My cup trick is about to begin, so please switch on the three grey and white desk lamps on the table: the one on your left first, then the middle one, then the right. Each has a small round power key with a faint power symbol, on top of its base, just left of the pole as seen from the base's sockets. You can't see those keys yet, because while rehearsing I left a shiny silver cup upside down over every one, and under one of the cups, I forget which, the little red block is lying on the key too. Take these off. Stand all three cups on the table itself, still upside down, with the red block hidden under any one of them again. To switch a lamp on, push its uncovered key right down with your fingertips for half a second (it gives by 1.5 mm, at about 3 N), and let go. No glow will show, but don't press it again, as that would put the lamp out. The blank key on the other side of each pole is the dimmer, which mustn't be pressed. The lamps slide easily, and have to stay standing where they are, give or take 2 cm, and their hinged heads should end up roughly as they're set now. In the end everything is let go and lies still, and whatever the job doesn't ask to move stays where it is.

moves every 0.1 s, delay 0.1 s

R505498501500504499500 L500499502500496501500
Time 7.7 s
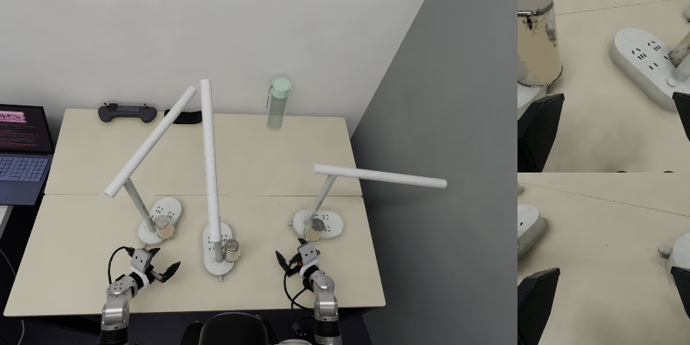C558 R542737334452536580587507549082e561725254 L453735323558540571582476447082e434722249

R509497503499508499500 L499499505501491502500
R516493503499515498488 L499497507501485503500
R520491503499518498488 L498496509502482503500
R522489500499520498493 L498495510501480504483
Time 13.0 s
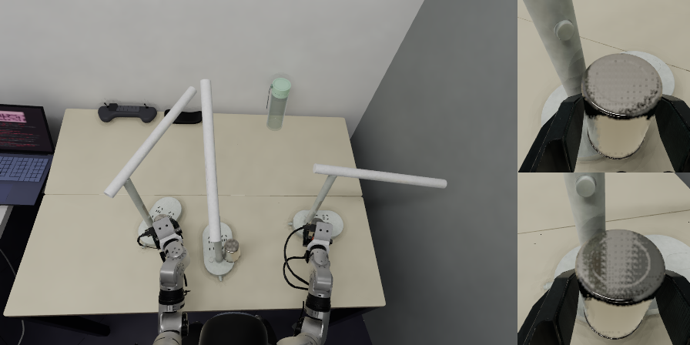C558 R567734350514543589599500485049e555725272 L443732349456543579587501549049e462728277

R501467497 L503469499
R501480497 L502482498
R500493497 L501494498
L500501498
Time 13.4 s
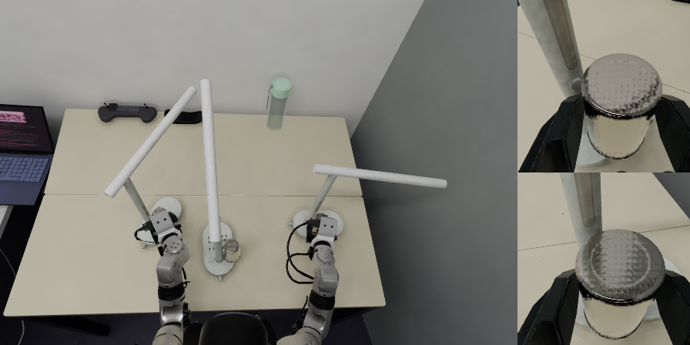C558 R567726350514543589599500485049e556723275 L444724349456542579587500549049e463726281

hold
hold
hold
hold
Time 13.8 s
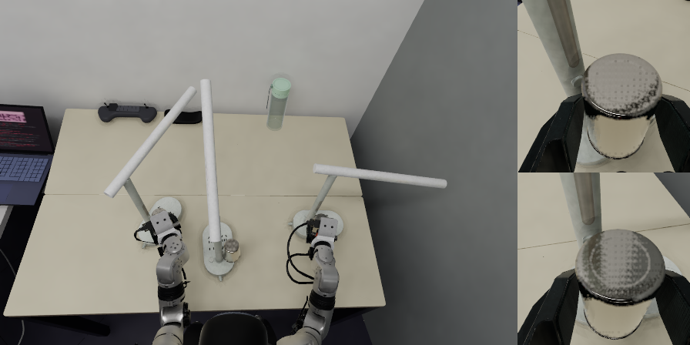C558 R567726350514543589599500485049e556723275 L443724349456543579587501549049e462726280

R507504491 L498505489499504500490
R515508482 L495509477500507500490
R520511475 L489510469500509500490
R521510474 L486507467501509500490
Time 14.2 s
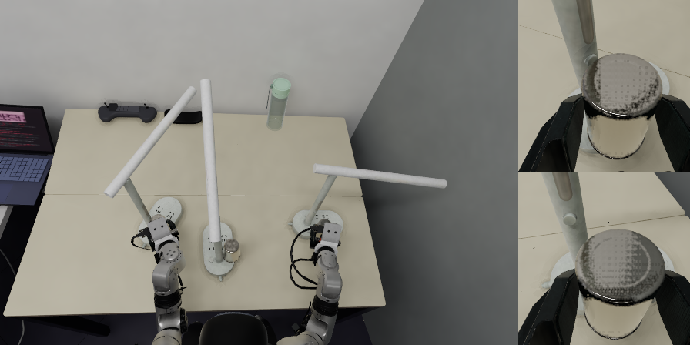C558 R571729345514545588599500484049e558724270 L442727344459544580589501545049e460728276

R519508477 L486505471501508499490
R520507477 L485505471501508499490
R521509475 L482505470501507499490
R521509476 L480506471501506500490
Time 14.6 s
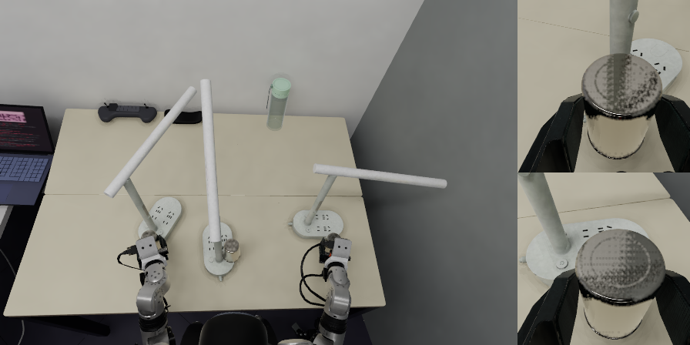C558 R579734334514545588599500485049e561725258 L436731331469545584594501535049e452731261

R523508476 L480504472502506499490e476495456
R526509473 L477504472503507499490
R525509474 L479504474503506499490
R520507481 L479503480503506499490
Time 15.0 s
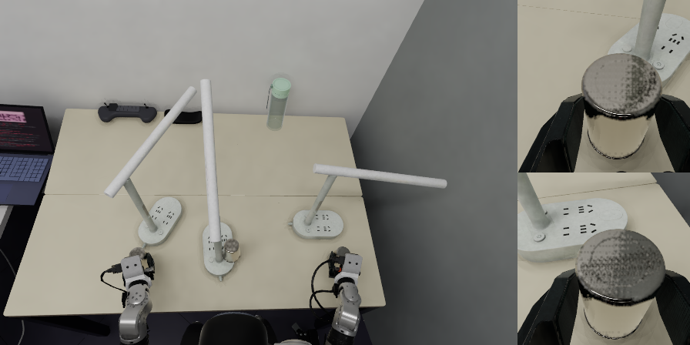C558 R586738326512544589599502485049e562724248 L430735320477545586597500526049e444730246

R515506487 L479503484503505500490
R512507489 L478504486502504501490
R510507490 L480503488501503502490
R509507491 L482501489
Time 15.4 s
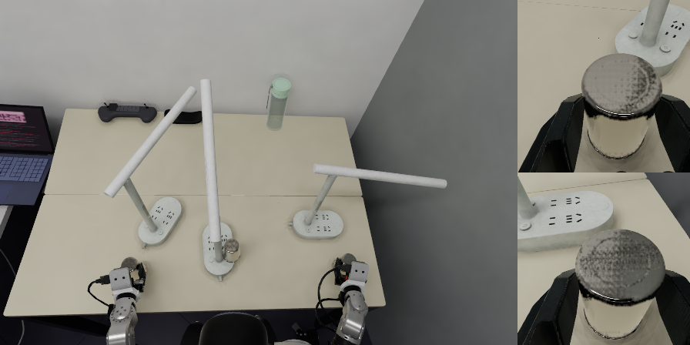C558 R589740323512542590599502486049e562723245 L426736316484544588598498519049e442727237

R507506492 L486500492501500502490
R506508494 L488502494
R505509495 L489505495
R504511495 L489508494499499502490
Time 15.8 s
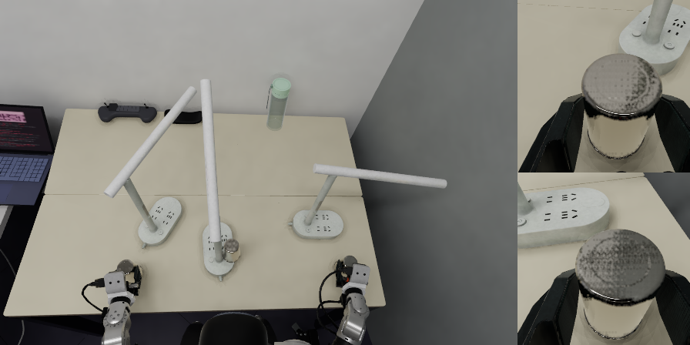C558 R590741322513542590599502485049e562723244 L424737315486543589599498516049e441725234

R503512496 L490509494
R503513496 L490509494
R503511496 L491506494
R502507496 L492504494
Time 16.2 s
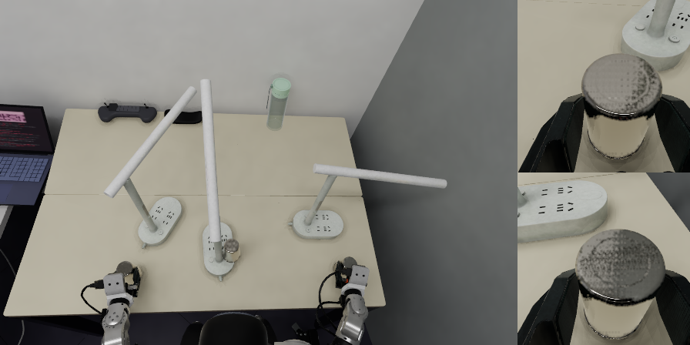C558 R590744322513542590599502485049e561724244 L423740314487543590599498515049e442725233

R502504496 L492502495
R502503496 L492502495
R502504496 L492502495
R502504496 L494500497
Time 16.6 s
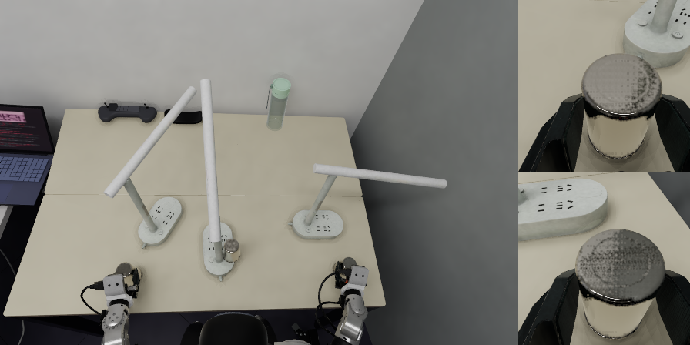C558 R590744322513542590599502485049e561724244 L422741313486543589599499516049e442725233

R502503496 L496499498
R502503497 L497499499
R502503497
R502503498
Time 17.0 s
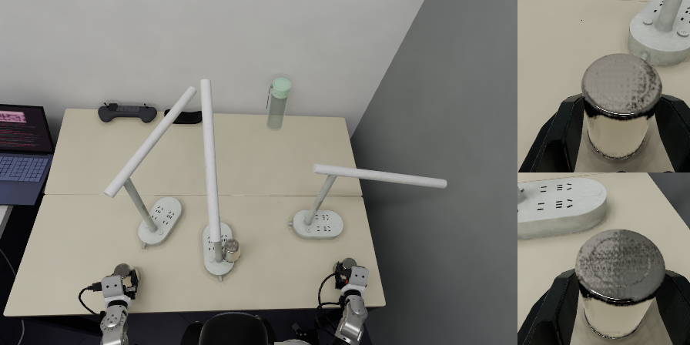C558 R590745322513542590599501485049e561724244 L421740313485543589599500517049e442725232

R502502498
R501502498
R500502499
R500502499
R500502499
R500502499
hold
R500501500499500500523
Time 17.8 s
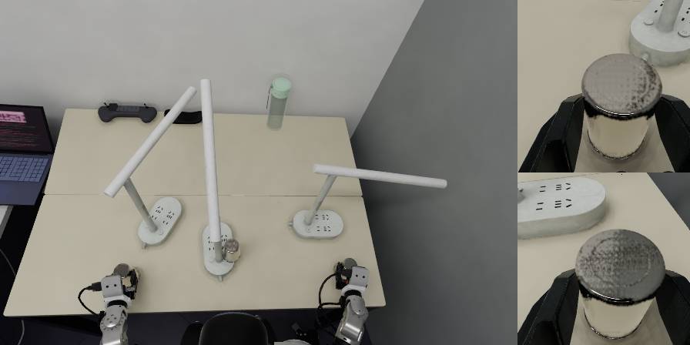C558 R591745321513542590599501485049e561724244 L421740313485543589599500517049e442725232

R500501500499500500523
R499497502501499499516
R499493504503498499500
R499494503503498499500
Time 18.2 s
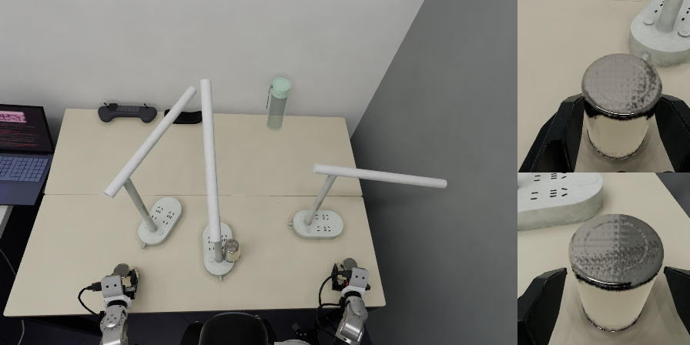C558 R591746320514545588599502484071e561724244 L421740313485543589599500517049e442725232

R500496502
R500498501
R500487498
R499474496500498500500
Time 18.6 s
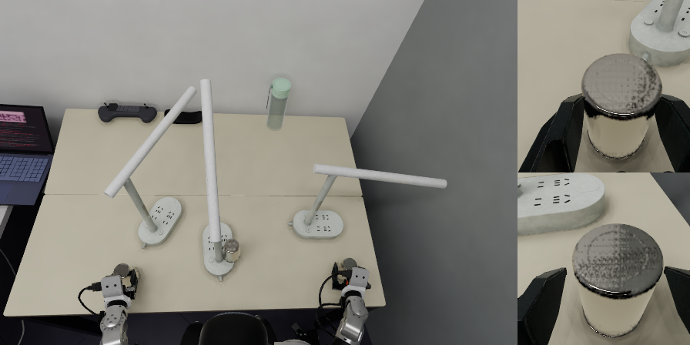C558 R591745321513543589599501485072e562723243 L421740313485543589599500517049e442725232

R496462498501491500500
R494458501501484501500
R490460502501480501500
R487464502501479502500
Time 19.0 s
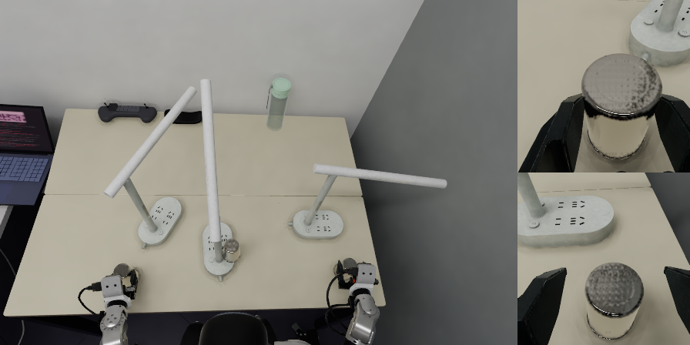C558 R589730321499543590600499502072e568717243 L421740313485543589599500517049e442725232

R478476502501479503500
R470483503501479502500
R463492504501480502500
R458496505501480501500
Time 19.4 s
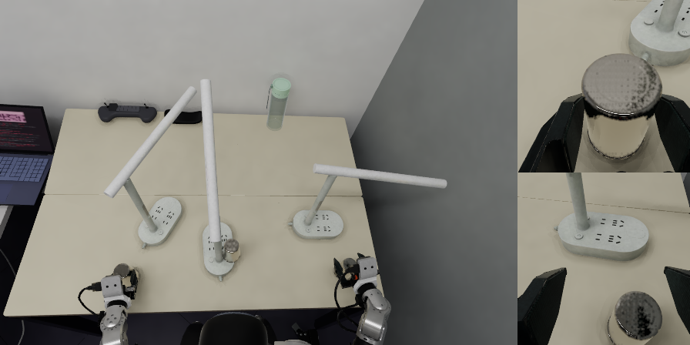C558 R582724322478542588597500524072e572712244 L421740313485543589599500517049e442725232

R467499503500485501500
R467500503500486500500
R463503504500486500500
R462503504501486500500
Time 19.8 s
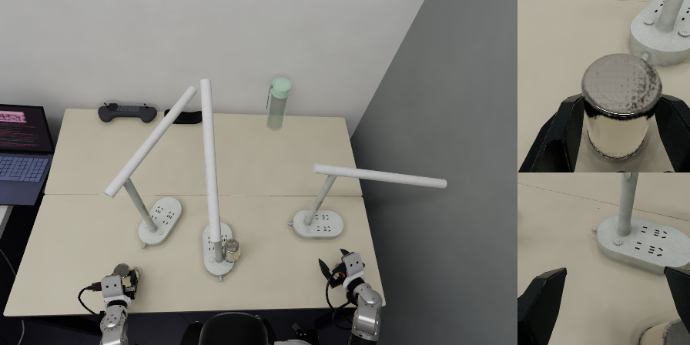C558 R569724323462543582591501542072e572712245 L421740313485543589599500517049e442725232

R461505504501486501500
R460507504500486501500
R460508504500486500500
R460509503500485500500
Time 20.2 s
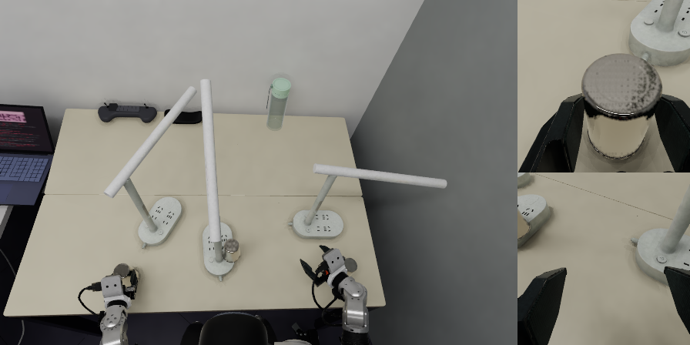C558 R555726324447542574581501558072e572713248 L421740313485543589599500517049e442725233

R459509503500485500500
R461508503500486500500
R460507503499485500500
R459507503499484500500
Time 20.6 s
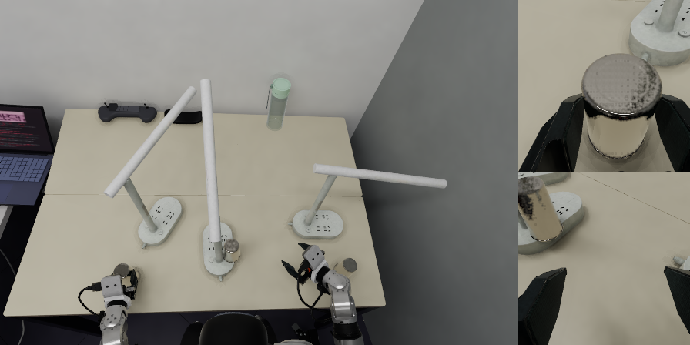C558 R541728325435542563569501572072e571715253 L421740313485543589599500517049e442725233

R463507502499486500500
R464507502499485500500
R462506503499484501500
R468505503499486501500
